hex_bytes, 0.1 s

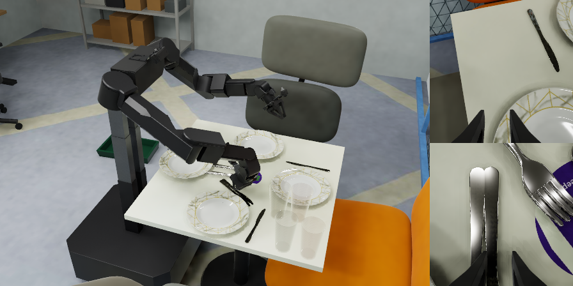R 96 1203 1423, -27 89 37, 81 0 59, 22. L 331 1073 1801, 60 67 -43, -57 -1 -82, 22. Camera 1221, 0 56 83, 100 0 0

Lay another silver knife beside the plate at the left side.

7FD7F3801800800800C54800800800800800800C86
